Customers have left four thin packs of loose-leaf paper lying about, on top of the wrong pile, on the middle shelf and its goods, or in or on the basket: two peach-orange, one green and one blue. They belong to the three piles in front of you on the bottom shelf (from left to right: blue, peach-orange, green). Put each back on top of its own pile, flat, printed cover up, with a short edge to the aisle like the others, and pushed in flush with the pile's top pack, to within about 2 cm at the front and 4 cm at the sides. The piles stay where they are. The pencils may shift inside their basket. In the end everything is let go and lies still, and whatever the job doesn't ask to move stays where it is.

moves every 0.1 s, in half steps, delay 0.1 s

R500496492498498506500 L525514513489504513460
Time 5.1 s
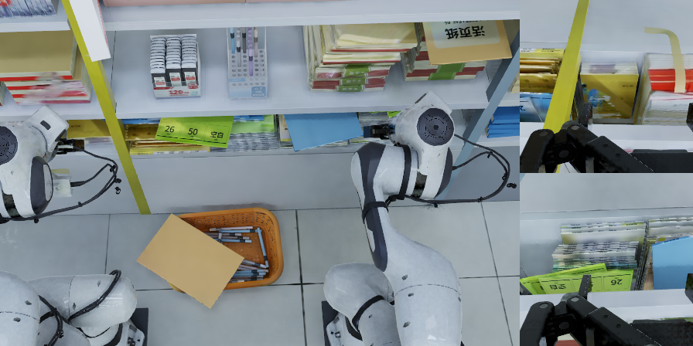C562 R575821452497587549400498498088e565778301 L381821442498587549400501495088e399779295

R499490484498494510500 L551526527481508527460
R499484476495490516500 L582536540474510541464
R497482472495490520500 L588536542476510547474
R499482472495490520500 L595540531479510551483
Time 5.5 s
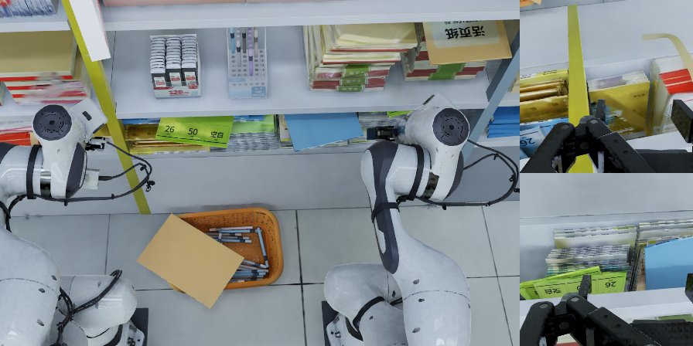C562 R575818448485587546401487493088e567780300 L396828449477591535404474505055e402769305

R501482472495488520500 L597540525483512553493
R501484470495488520500 L593538515491514554500
R503482472495488520500 L591536512499516554500
R503482472493488518500 L586532512507520552500
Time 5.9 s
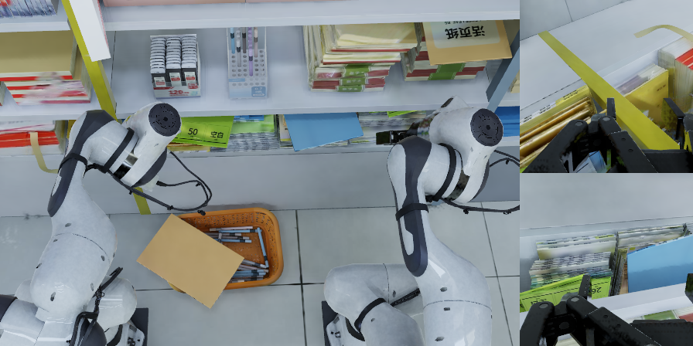C562 R576815443471586542404475487088e572782299 L414836452450581532419444518048e410761318

R503484472493488518500 L583530514512522551500
R507486474493488520500 L578524512518524547500
R507486476493488518500 L576520508522528545500
R509486476493488516500 L570514501526532541500
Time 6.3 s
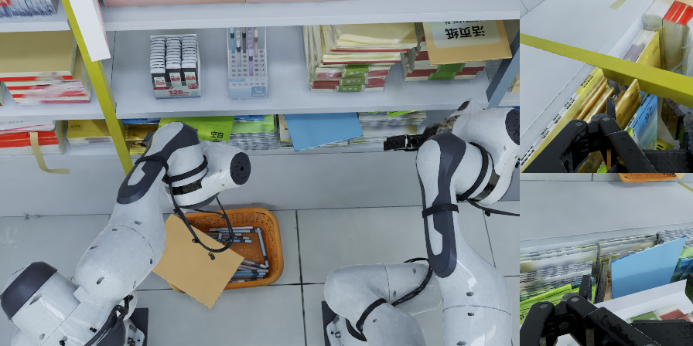C562 R577812437457583536410461480088e577782299 L432842454433555550450417523048e419760326

R507486478493490516500 L568510499526532537500
R509490478493490518500 L564508499526534535500
R509490478493488516500 L564504499528536533500
R509490480493490514500 L554502495527536527500
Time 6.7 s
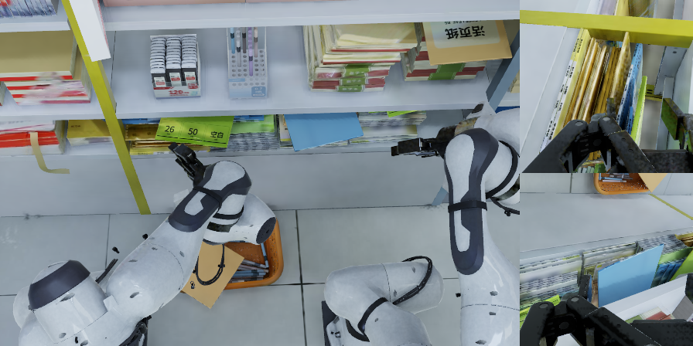C562 R578810432445579528417450476088e581781301 L447844453438524574480403515048e426763324

R509488482495492512500 L548500492525534523500
R507492486496492510500 L536500496517524517500
R506494490496494508500 L528504497513518515500
L514502503506508506500
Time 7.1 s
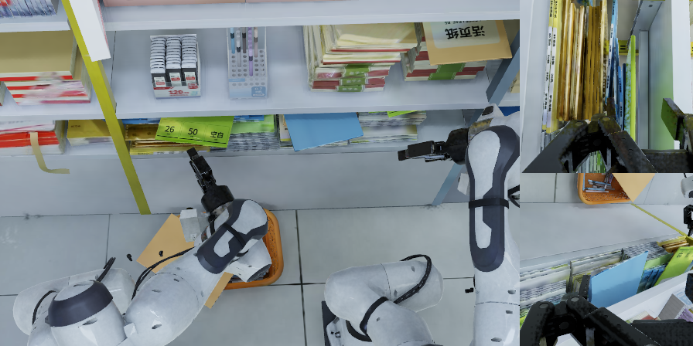C562 R580808428437575522422443473088e584781302 L456844451453502588499400501048e431768317

L504502502
hold
hold
hold
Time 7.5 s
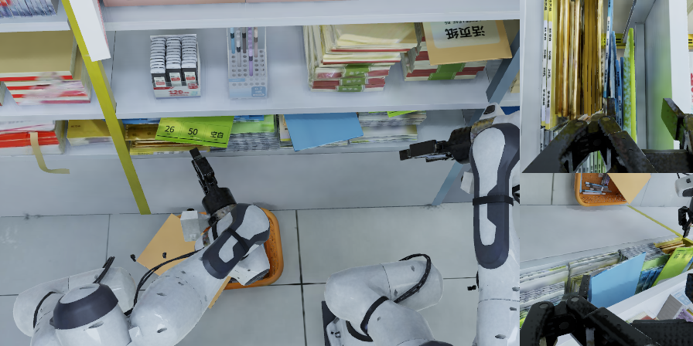C562 R580808428436574521423442473088e585780303 L457844451455500589500400500048e433769318

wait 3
L501500524
L502500546
L501500558
L502502550
L505500528500502500460
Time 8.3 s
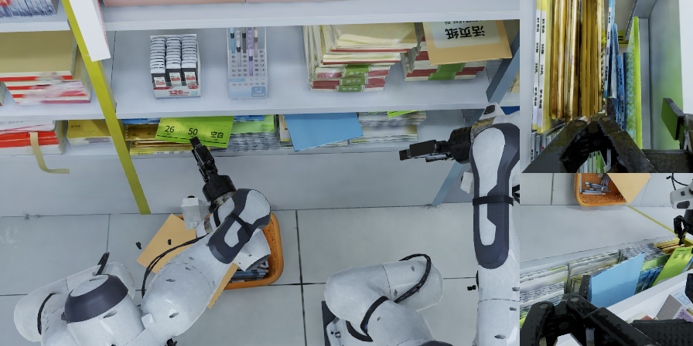C562 R580808428436574521423442473088e585780303 L457844461455500589500400500048e438769322

L503500520500502500460
L501498512500502500460
L500500508502502502466
L502498504502500500475
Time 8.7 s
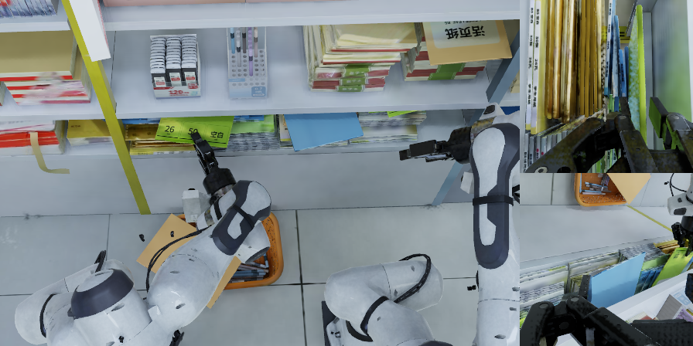C562 R580808428436574521423442473088e585780303 L457844464455501589500400501020e440770324

L502498500502500500485
L502496500500500500493
L500496500500500500493
L500496500500500500494
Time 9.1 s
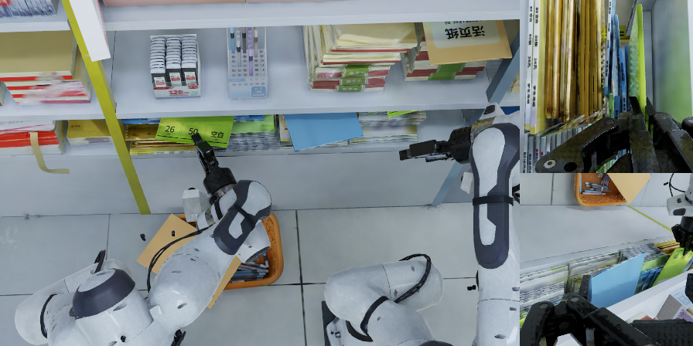C562 R580808428436574521423442473088e585780303 L457844464455501589500400501007e441770324

L500494498
L500488496504500500494
L498484496
L498478494506500500494
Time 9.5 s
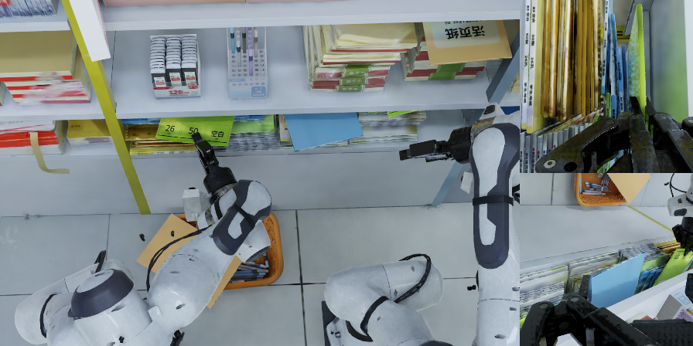C562 R580808428436574521423442473088e585780303 L458842464455499589500400499007e440770323

L498474494508500498494
L498482496
L498494498
hold
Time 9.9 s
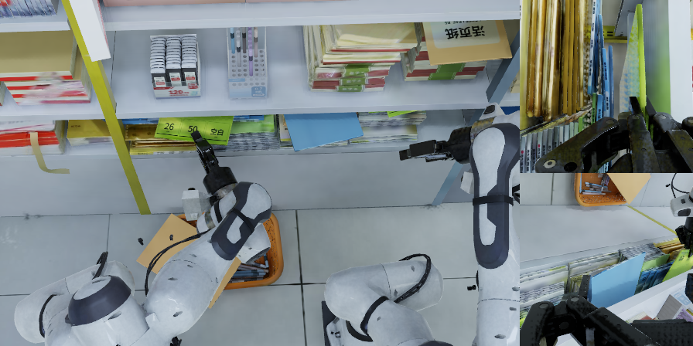C562 R580808428436574521423442473088e585780303 L457839463455497589499400496007e439770321

hold
hold
R504498494498496504460 L524492493496508500494
R509498486496492510460 L551488486494516500494
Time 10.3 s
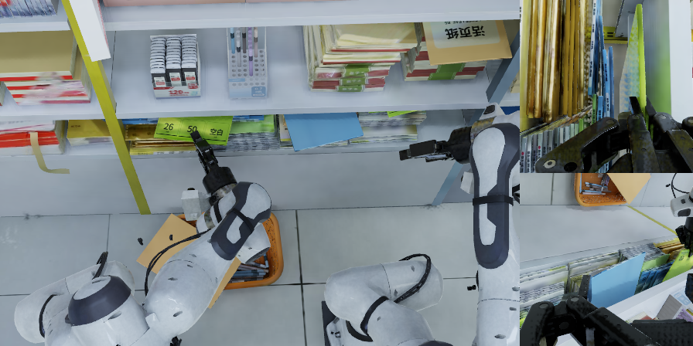C562 R580808428436574520424441473085e586780304 L459839463456498590499400497007e438770320

R515494483493490514464 L565486473496522500494
R515494483493490514474 L558490469498520502494
R517492477491486516483 L570496455500528504494
R521494471489482519493 L585494442502534506494
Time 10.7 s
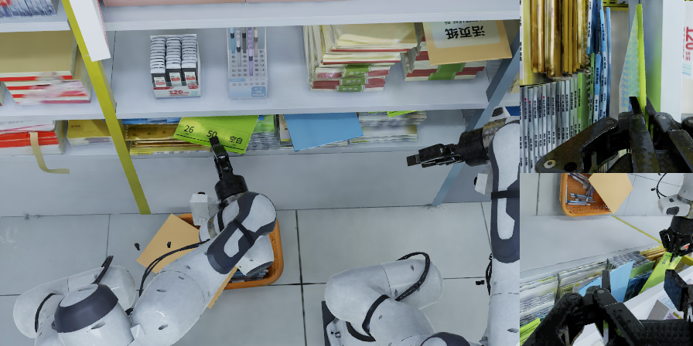C562 R583807423427568511433432470048e590778307 L474837456473500596500400500007e432770315

R527492471487480521500 L590494428504540506494
R527494473487480521500 L584492428504540506494
R527494473485480519500 L584490430502540506494
R527496471485480519500 L582486430504540506494
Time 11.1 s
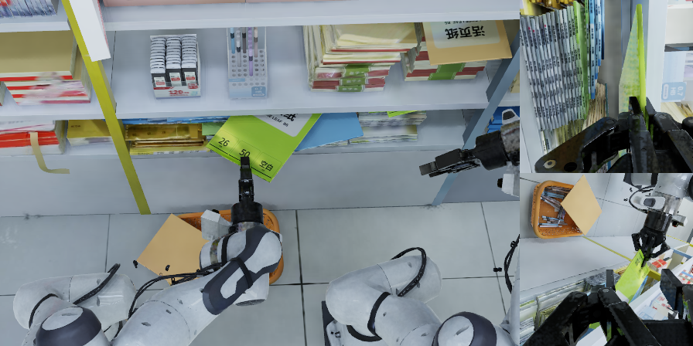C562 R588806417418557495447421469048e597776313 L491836442499498600504400498007e424772307

R527496475485480517500 L573488434502538504494
R527498477487480515500 L565490437500536504494
R525500481489482513500 L555488447500532504494
R523502483489486511500 L550484452500530504494
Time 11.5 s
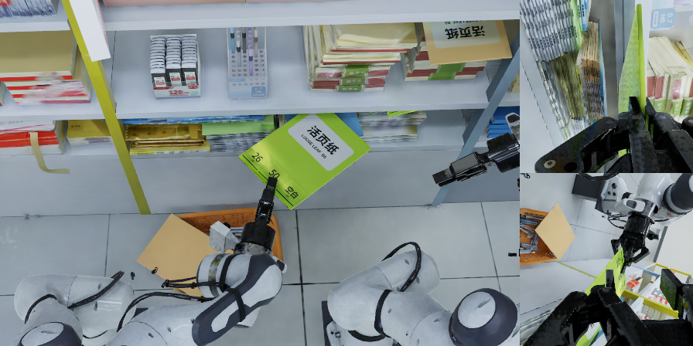C562 R593805411413544476463412471048e605774322 L509834426529498596507400496007e415774301

R519504485490486509500 L540480458502524502494
R517502485490486508500 L534474462502522500494
R521502485490484509500 L536456458504526496494
R525504483487482511500 L540444450504532494494
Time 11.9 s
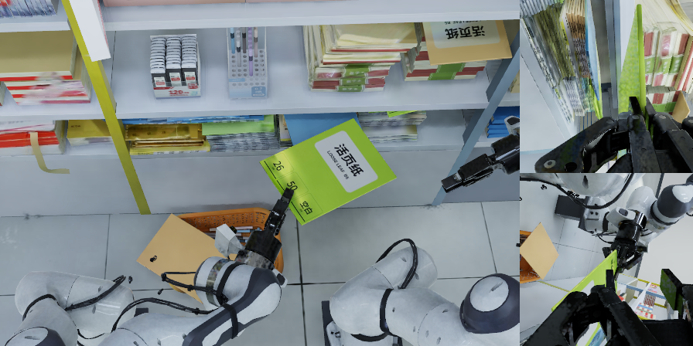C562 R597805407413535465473407474048e611775329 L518828417546497589506400493007e408774300

R527506479485476513500 L543428440508536490494
R525506479483472513500 L543424434509540488494
R517506483483474513500 L545438438507538488494
R511504487485476513500 L547452446504536490494
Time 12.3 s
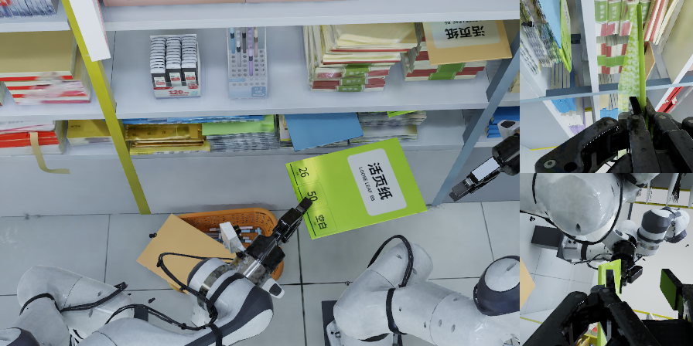C562 R601805403419521446487403481048e618776337 L527813403568487572496401487007e399773301

R500502490490482509500 L544474464504526494494
R494500498492486506500 L537484474504520496494
R494500500496494504500 L519496487502508498494
L506498494
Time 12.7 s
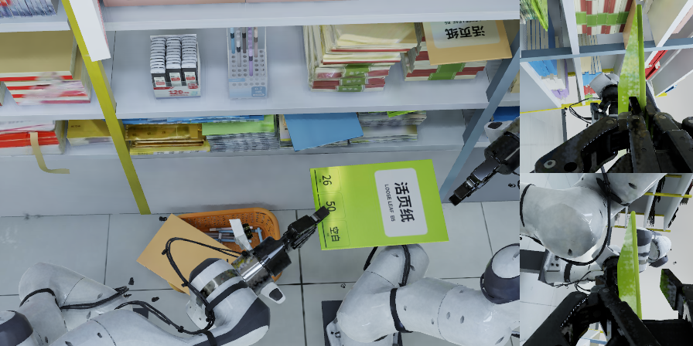C562 R600805401424514437494401485048e621777342 L535809397577483561490402485007e397769305

R500504500
R500504500
R500504502
R500504502
hold
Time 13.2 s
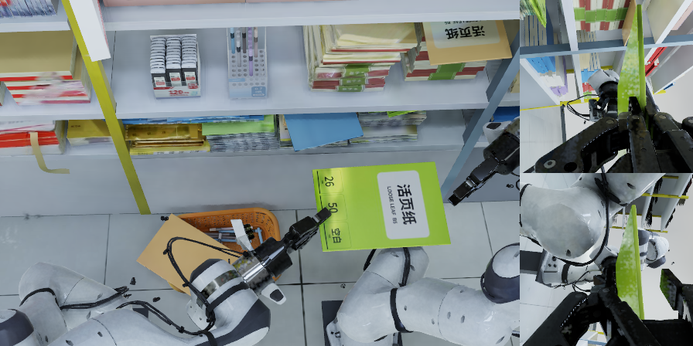C562 R600805401424513437495401486048e621778342 L534809397577483562490402485007e397769305

hold
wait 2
R478500497 L500500498
R456498496500500498500
R444498493
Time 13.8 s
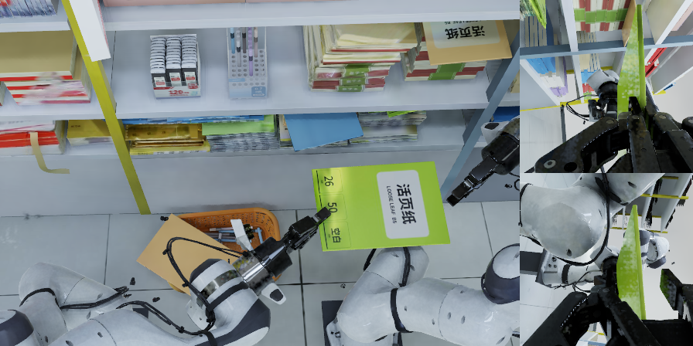C562 R596806401424514436494401486048e620777341 L534809397577483562490402485007e397769305

R452498494
R468498494500502498460
R478500497500500498460
R488498499500500500460
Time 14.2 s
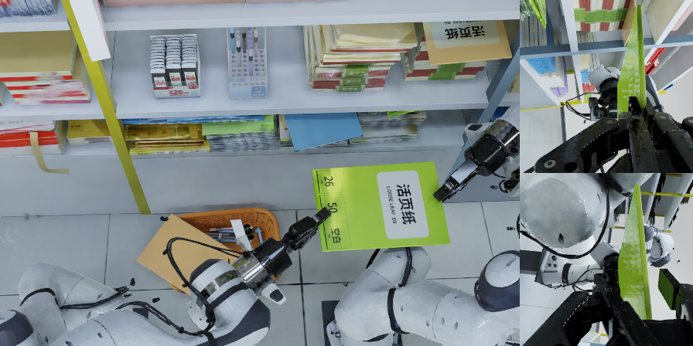C562 R589806400424515437492401485035e617776338 L534809397577483562490402485007e397769305

R492498502500500500466
R496498502500502500476
R498498500500502500485
R498498498500502500494
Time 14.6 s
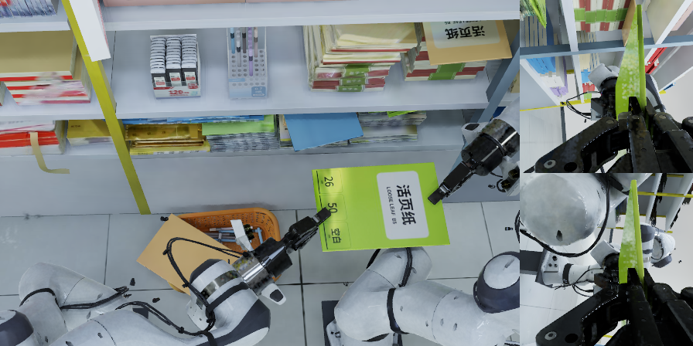C562 R588806400424515437492401485007e617775337 L534809397577483562490402485007e397769305

R496498500500500500494
R496498500500500500494
R494500500
R496500500 L500502500498502500532
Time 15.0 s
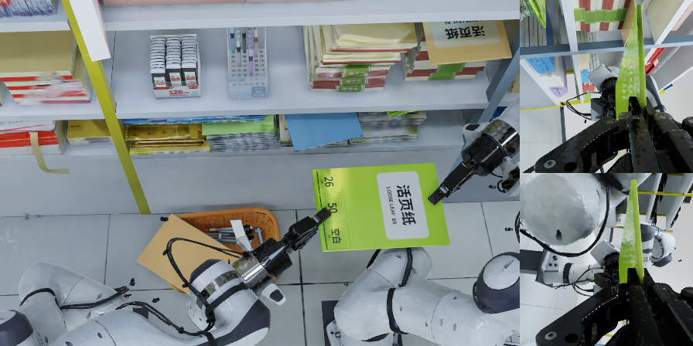C562 R588805400424516437492401485007e617775337 L534809397577483562490402485007e397769305

R498500500 L500502500498502500532
L500502500500502500529
R502496500 L498504500500500502520
R502496500 L476504499500500502511
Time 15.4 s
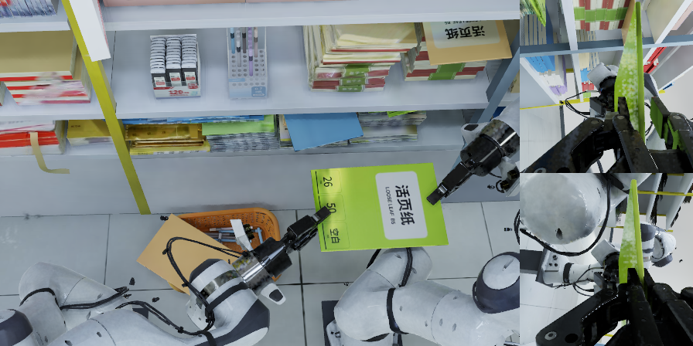C562 R588806400424515437492401485007e616775337 L534809397577483561490402486036e395770304

L456504498
L436504495
L434506495
R501506514498512500494 L440504505496498498500
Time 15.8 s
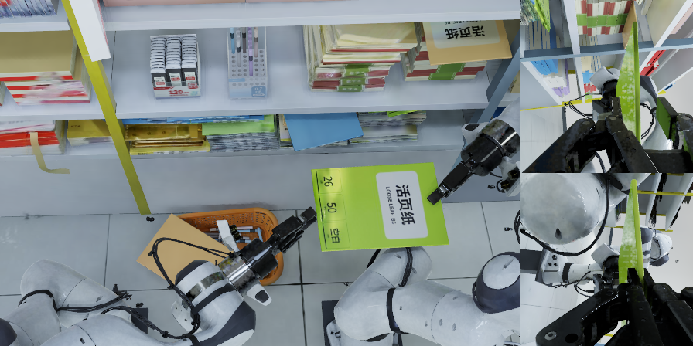C562 R588805400424515437492401485007e616775337 L525810397577484562491401486039e389772302

R501514530498522500494 L449500514494498496500
R500524538496530498494 L473500523492496496500
R498530536496528498494 L489502529490494494500
R496542540496532498494 L508508540486494495500
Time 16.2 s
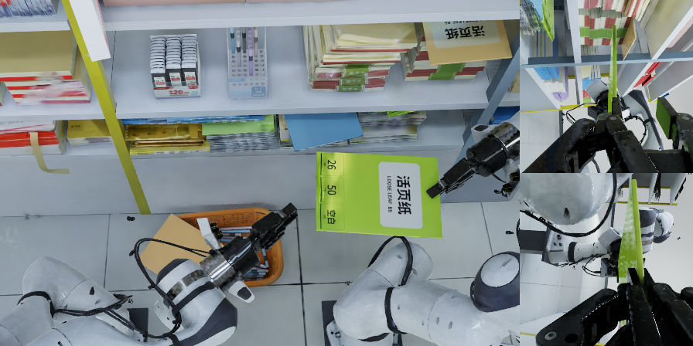C562 R588809406415515450489401489007e615774336 L517810400575484564488401490039e383774302

R498550538496534500494 L518514547486492495500
R498562540496538500494 L531522556484492495500e568458537
R498568542496540502494 L539526560484492495500e576456548
R496560542496536502494 L539528554488494497500
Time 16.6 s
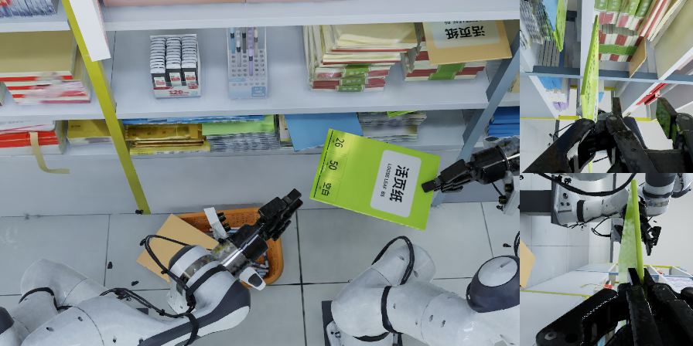C562 R589822416404515477485401496007e612773332 L522815411570490570484401502039e393766310

R494546536498530504494 L534524546492496498500
R496534538500528504494 L530524536494496498500
R496530542502530506494 L530524536494496498500
R498524546504530506494 L534524538496496498500
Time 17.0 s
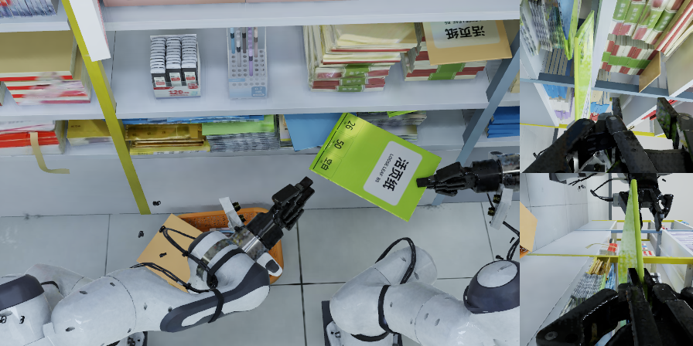C562 R589829424401512497488401500007e610773329 L528819419568492573482402506039e404760319

R498520548504530506494 L534524540498494498500
R499516554504532506494 L534526534498494500500
R501518556504534508494 L532526534498494500500
R501518554504534508494 L529522527498492500500
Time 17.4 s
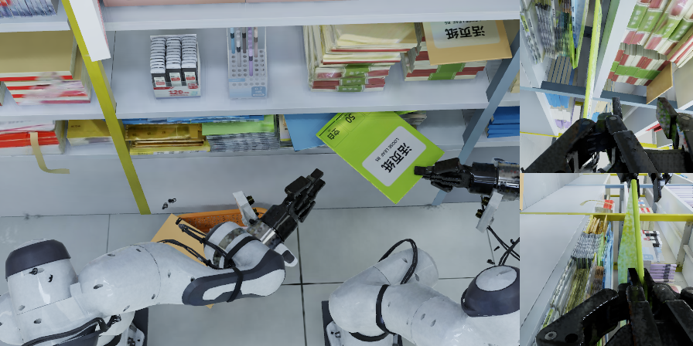C562 R589833434402508520492400500007e608774326 L534824427565493575481402508039e412756333

R501516554504532506494 L525520523500492500500
R502512550504528504494 L523516515500492500500
R502510546504526504494 L521514513500492500500
R502508544504526504494 L517514513500490502500
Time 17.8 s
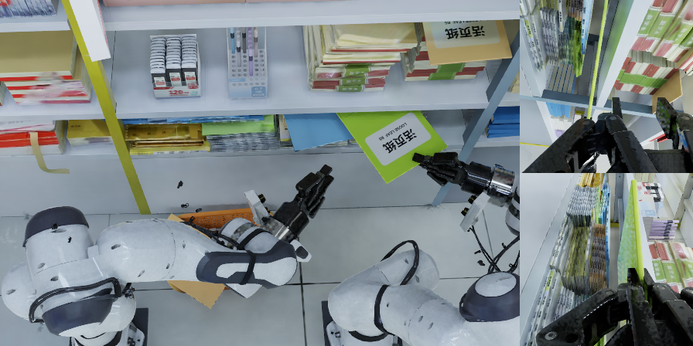C562 R591837446409503542496400499007e607774324 L539828431561493579481402507039e417754347

R502506544504528502494 L516510509502490502500
R502504542504526502494 L514510505502490502500
R504504542504524502494 L512510503502492502500
R504502542504522504494 L512510503502492504500
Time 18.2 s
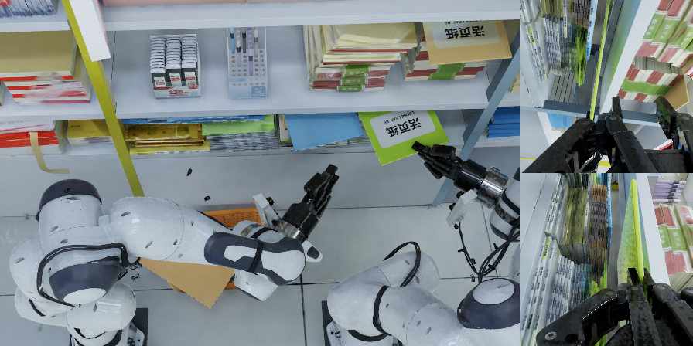C562 R592839456420500561498400497007e606776321 L543831433555493583482402504039e420755362

R504500542504522504494 L510508500502490504500
R502502542502522502494 L512508495502490504500
R502502540502520502494 L512508495502490504500
R500504542502516500494 L508506498502492502500
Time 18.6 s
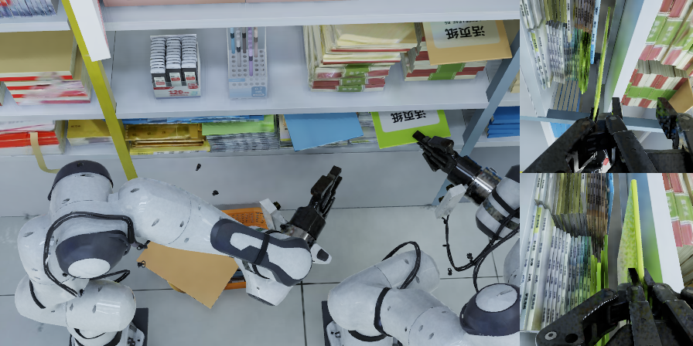C562 R594839463430497571500400496007e608777321 L545832433550494586484401502039e422756371

R500508546500512500494 L504502500
R498516548498508502494
R498518546
R500520538500500500494
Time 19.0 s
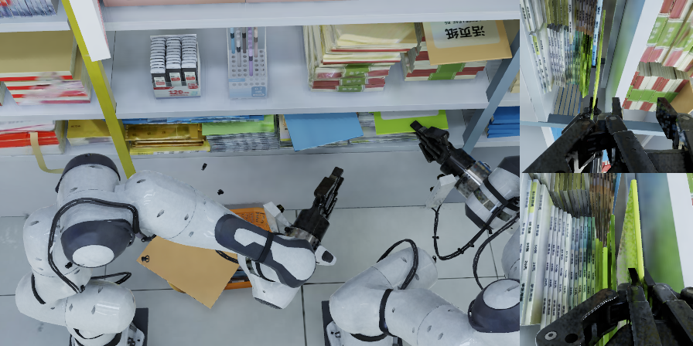C562 R594842473436498577501400498007e613779325 L545833433548494587485401501039e423758375

R500518532498500500494
R499508516498500500520
R498502504500500500520
R495500474500500500518
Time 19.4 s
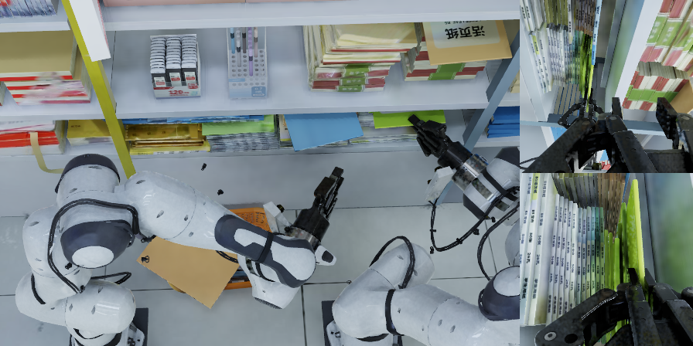C562 R594844477436498577501400499013e617780329 L545833433548494587485401501039e423758375

R492500450498500500509
R487500433
R487502435496498498500
R488504465498498498474
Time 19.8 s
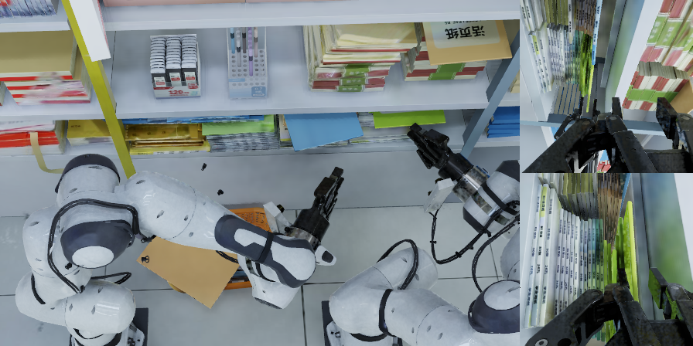C562 R593844468436499577501400499026e611779322 L545833433548494587485401501039e423758375

R492502490498498498474
R494502502498498500478e498492510
R496502500498498500487e496490508
R499500520
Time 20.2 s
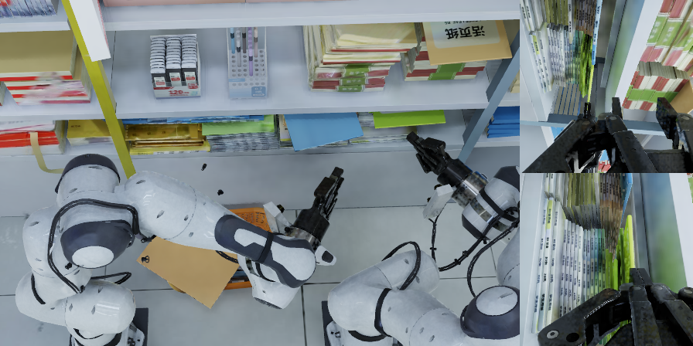C562 R592845465436500576500400501000e609778321 L545833433548494587485401501039e423758375

R502498542
R497502560
R497504562
R498504550
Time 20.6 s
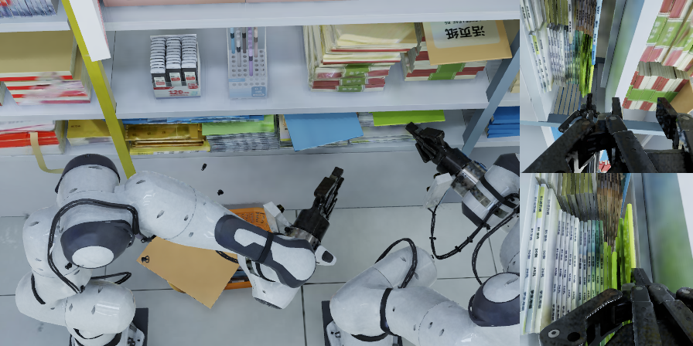C562 R592844475435500576500400501000e614777328 L545833433548494587485401501039e423758375

R498504540
R495504526
R495504518
R498504508
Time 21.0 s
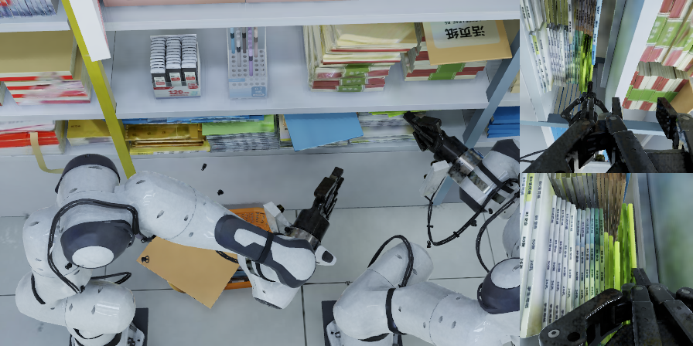C562 R591844481435500576500400501000e618778334 L545833433548494587485401501039e423758375

R500504504
hold
hold
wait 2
R500502466
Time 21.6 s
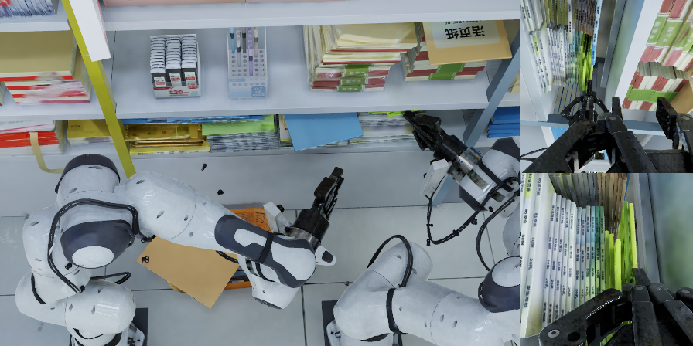C562 R591844482435500576500400501000e618778333 L545833433548494587485401501039e423758375

R501500430 L500502500
R508492420497492488500 L487520529498490506510
R513486439491484478500 L473538557497482514510
R514484461483478469500 L468550575497476518506
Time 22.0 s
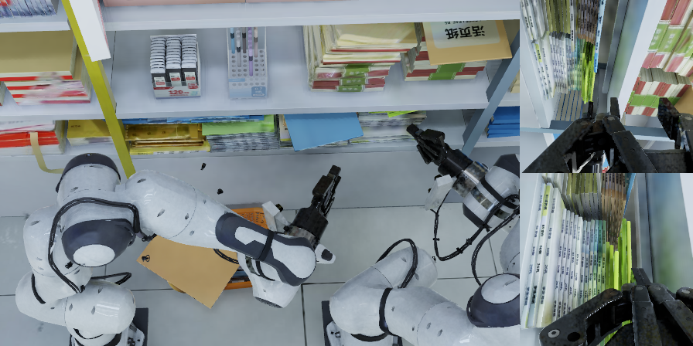C562 R593844470434504575494400501000e610776325 L543835436544495590488401501045e424758377

R514486461483478469500 L470546573497478516500
R514488457487484477500 L477534553499482512500
R510490462491488484500 L484526539500486510500
R501498482494494492500 L493512518500494506500
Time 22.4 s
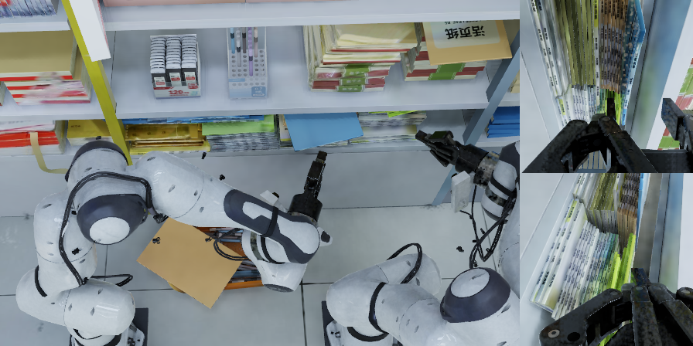C562 R596841463427525564474404508000e599769325 L536844450530500595499400501048e427763387

R498502494 L502504504
R498504498 L504496498
R498504498 L502498500
hold
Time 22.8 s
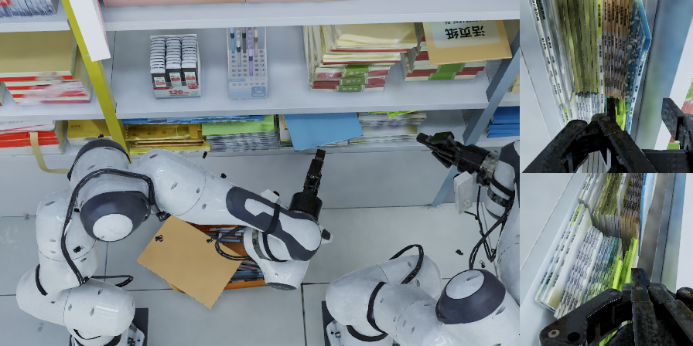C562 R596840461427528562472404509000e597768324 L536845451529501596500400501048e427764388

hold
hold
hold
hold
hold
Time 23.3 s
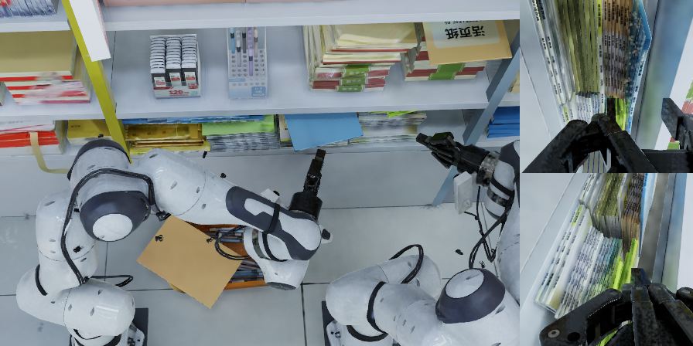C562 R596841461427528562472404509000e597768324 L536845452529501596500400501048e427764388

L501502524
L500502548
L503504558
L508504548
L507502528500500500460
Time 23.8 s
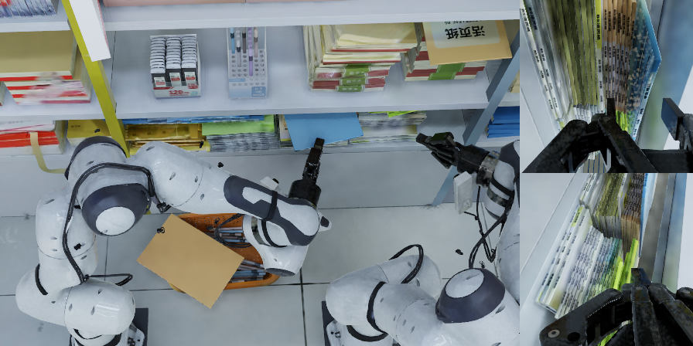C562 R596841461427528562472404509000e597768324 L536845461529501596500400501048e426765391

L505502520500500500460
L503502512500500500460
L504502508500500500466
L502502504500500500475
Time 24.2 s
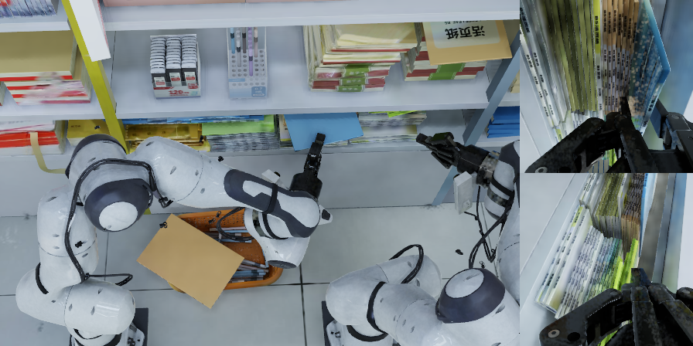C562 R596841461427528562472404509000e597768324 L536845464529501596500400501020e426766393

L502500502500500500485
L500500500498498500493
L500500500498498500494
L500500500500500500494
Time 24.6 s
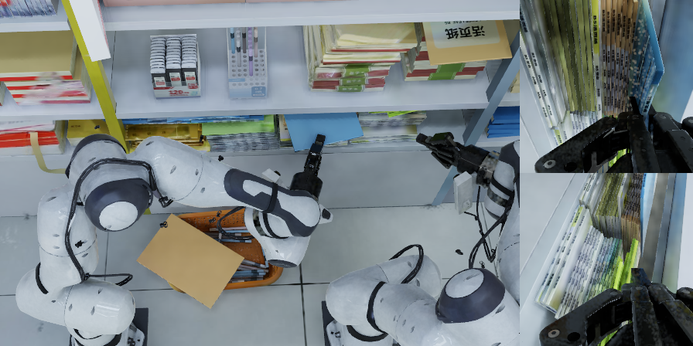C562 R596841461427528562472404509000e597768324 L537845465528502596500400502007e426766393

hold
L500494498
L500488496504500500494
L500476494506500500494
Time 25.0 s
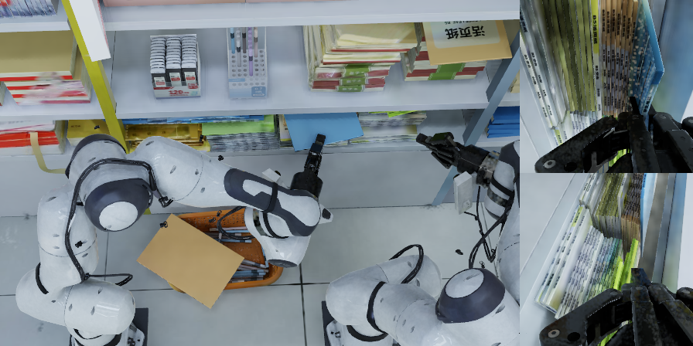C562 R596841461427528562472404509000e597768324 L537845465529501596500400501007e426766393

L500470494508498500494
L500478496
L500492498
hold
